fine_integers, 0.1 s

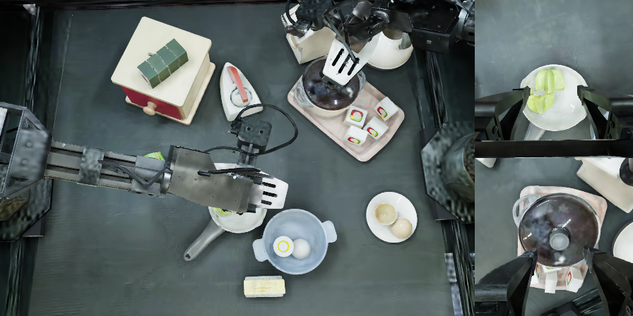R 187 -193 116, 7 9 -99, 82 -57 0, 51. L -22 -3 67, 24 -6 -97, -27 -96 -1, 62. Camera -157 12 819, 25 -1 -97, -4 -100 1
18693,-19335,11595,-27342,-14338,-1568,5082,-2199,-311,6737,30660,-4179,3913,6240

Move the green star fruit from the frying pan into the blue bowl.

18610,-19386,11375,-27344,-14347,-1566,5045,-2199,-329,6775,30650,-4176,3913,6240
